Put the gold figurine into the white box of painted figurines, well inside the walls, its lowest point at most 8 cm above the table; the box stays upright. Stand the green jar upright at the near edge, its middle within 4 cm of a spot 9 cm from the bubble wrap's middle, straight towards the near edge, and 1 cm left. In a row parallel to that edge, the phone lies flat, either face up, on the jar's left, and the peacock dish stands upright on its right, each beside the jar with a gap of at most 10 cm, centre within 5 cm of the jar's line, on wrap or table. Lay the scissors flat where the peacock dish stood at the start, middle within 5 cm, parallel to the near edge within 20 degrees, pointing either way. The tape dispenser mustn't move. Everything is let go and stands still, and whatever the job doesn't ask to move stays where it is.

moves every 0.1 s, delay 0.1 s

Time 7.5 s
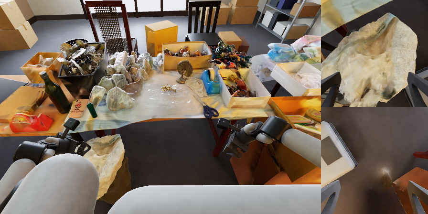C546 R575655342470594519552499585089e617575259 L416655342522581555593500463089e429589235

B518494511
B518494511
B519494511
B519494510
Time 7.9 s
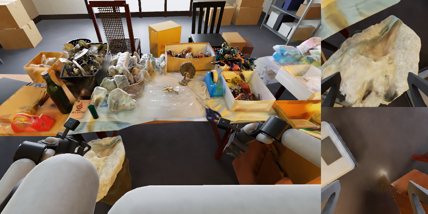C546 R573656341470594519553499585089e614576258 L414656342522581554593500463089e426591235

B519494510
B519494510
B519495511
B518495511
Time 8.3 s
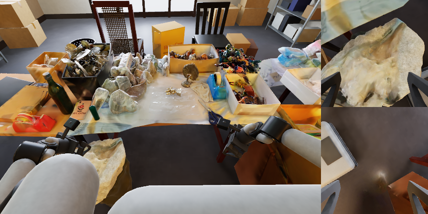C546 R571656341470594519553499585089e613577258 L412656342522581554593500463089e425591235

B518495511
B518494510
B519494510
B519494510
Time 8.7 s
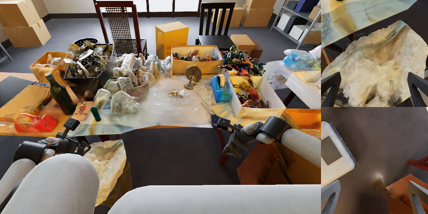C545 R571653342470594519552499585089e613573259 L412653343522581555593500463089e425587236

B519494510
B519495511
B519495511
B519495510
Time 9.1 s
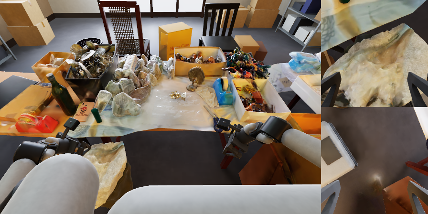C546 R576655337470594519552499585089e617575253 L416655337522581555593500463089e429589230

B519495510
B519495510
B519495511
B519496511
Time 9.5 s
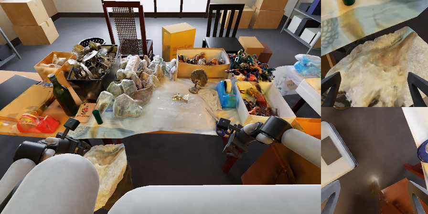C545 R571655345470594519552499585089e613575261 L412655345522581555593500463089e425589238

B519496510
B519496510
B519496510
B519496511
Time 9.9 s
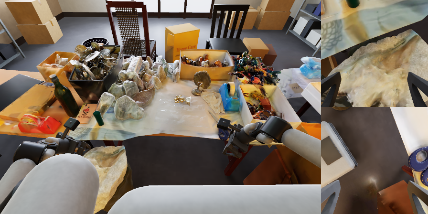C546 R571655344470594519553499585089e613575260 L412655344522581555593500463089e424590237

B519496511
B519496511
B519496510
B519496510
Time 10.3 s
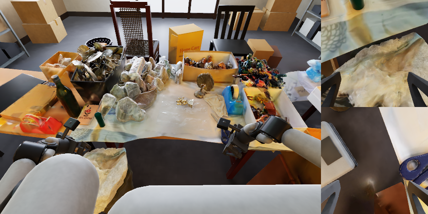C546 R572653343470594519552499585089e614573260 L413653343522581555593500463089e426588236

B519496510
B520496510
B520496511
B520496511
